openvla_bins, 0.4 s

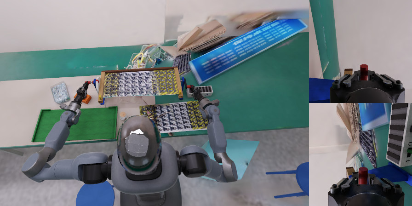R 275 -124 1288, -31 -63 71, 3 74 67, 22. L -495 -148 1256, 25 -85 46, 0 -48 -88, 18. Camera 1245, 0 -47 -88

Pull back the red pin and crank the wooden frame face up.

128 128 129 128 128 128 1 128 128 128 128 128 128 0
